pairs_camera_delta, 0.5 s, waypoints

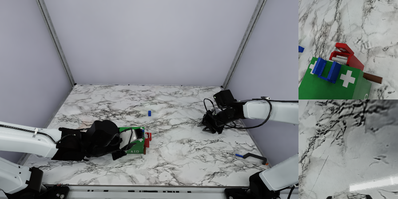R 266 140 734, -38 45 81, 73 69 -4, 30. L -69 172 598, 62 11 78, 33 86 -39, 23. Camera 643, 1 -76 -65

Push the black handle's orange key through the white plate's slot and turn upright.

R: position x=+89 y=+19 z=-32 rotation rx=-16.1 ry=+32.7 rz=+17.1 grip=+1 | L: position x=+0 y=+0 z=+0 rotation rx=-0.1 ry=+0.0 rz=-0.1 grip=+1
